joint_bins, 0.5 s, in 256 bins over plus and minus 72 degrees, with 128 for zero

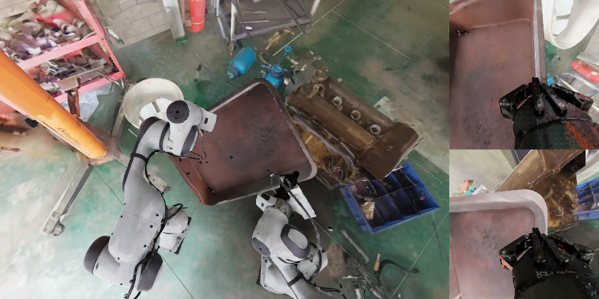R joints 44 -75 7 -169 -62 120 -63, 325 -194 474, 90 -24 -35, -41 -72 -56, 5. L joints 10 -42 -14 -134 -8 121 45, 442 248 489, 47 4 -88, 65 67 37, 5. Camera -4 0 1355, 36 12 -93, 31 -95 0

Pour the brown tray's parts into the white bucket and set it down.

129 170 106 162 109 159 128 1 141 139 131 158 140 109 121 0
